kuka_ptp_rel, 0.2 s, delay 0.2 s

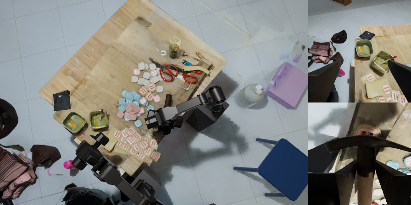R joints 61 100 77 -69 3 -57, 159 -46 85, 4 -6 -100, 88 47 1, 29. L joints 1 70 73 -43 0 1, 353 314 273, 77 1 -64, 0 -100 -2, 86. Camera 62 141 1491, 14 -15 -98, -75 -66 -1

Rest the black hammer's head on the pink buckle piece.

R: PTP_REL {A1 -0.07, A2 -0.02, A3 -0.85, A4 0.83, A5 0.00, A6 -0.06}
R: GRIP(0.0)
L: GRIP(86.0)
